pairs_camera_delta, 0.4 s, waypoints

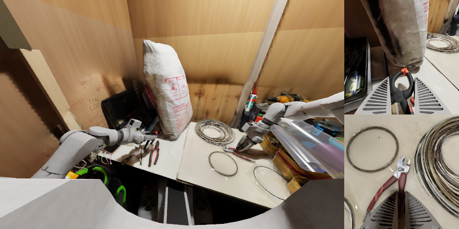R 484 247 694, -34 81 48, 3 -50 87, 15. L -143 145 680, 49 15 86, 81 29 -51, 59. Base. Camera 588, 0 -87 -50

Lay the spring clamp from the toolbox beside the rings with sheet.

R: grip=+18 | L: position x=+59 y=+23 z=-15 rotation rx=+0.4 ry=+0.3 rz=+0.8 grip=-40 | base forward=+0 left=+0 turn_left=+0.0
